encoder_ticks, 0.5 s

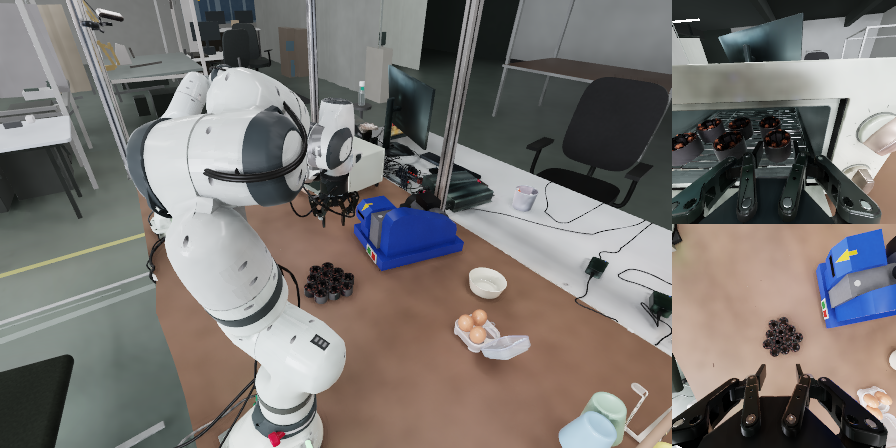R joints 22 -19 22 -137 12 124 -31, 313 -186 288, 3 9 -100, 94 -35 -1, 53. L joints 28 44 -37 -122 162 121 -148, 717 457 84, 95 14 -29, 14 -99 0, 52. Camera -126 -927 853, 43 71 -55, 86 -52 0
2301,1828,2300,485,2181,3457,1693,53,2362,2546,1622,665,3894,3430,366,52

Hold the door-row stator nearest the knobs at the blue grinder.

2303,1847,2293,497,2178,3463,1650,53,2362,2544,1620,663,3885,3427,369,12
